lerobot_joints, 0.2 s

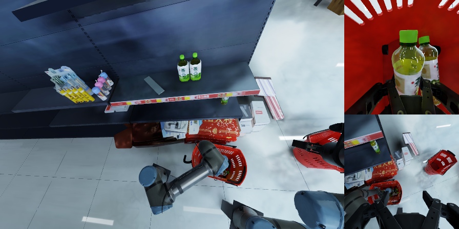R joints -74 -55 -112 -79 83 15, 373 -367 1023, 45 -1 -89, -1 -100 0, 87. L joints -128 -186 -77 -7 89 43, 356 -156 79, -3 -3 -100, -99 -15 3, 57. Camera 71 4 1596, 42 35 -84, 38 -90 -19
{"right_j1.pos": -73.7, "right_j2.pos": -54.8, "right_j3.pos": -111.7, "right_j4.pos": -78.8, "right_j5.pos": 83.4, "right_j6.pos": 15.3, "right_grip.pos": 100, "left_j1.pos": -128.4, "left_j2.pos": -186.0, "left_j3.pos": -77.5, "left_j4.pos": -7.0, "left_j5.pos": 89.1, "left_j6.pos": 43.1, "left_grip.pos": 65}

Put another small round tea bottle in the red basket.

{"right_j1.pos": -73.7, "right_j2.pos": -54.8, "right_j3.pos": -111.7, "right_j4.pos": -78.8, "right_j5.pos": 83.4, "right_j6.pos": 15.3, "right_grip.pos": 100, "left_j1.pos": -128.4, "left_j2.pos": -186.0, "left_j3.pos": -77.5, "left_j4.pos": -7.0, "left_j5.pos": 89.1, "left_j6.pos": 43.1, "left_grip.pos": 96}
